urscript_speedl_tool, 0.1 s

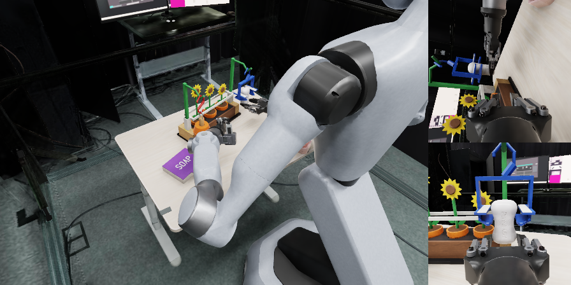R 140 723 1079, -74 17 65, 66 0 75, 50. L 53 719 926, 30 34 89, 7 92 -37, 21. Camera 825, -1 67 74, 100 1 0

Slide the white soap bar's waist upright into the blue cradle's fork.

speedl(in_tool([-0.004, -0.001, 0.004, 0.00, 0.00, 0.00]), a=5) # right
rq_move(228) # right
speedl(in_tool([0.000, 0.000, 0.000, 0.00, 0.00, 0.00]), a=5) # left
rq_move(192) # left
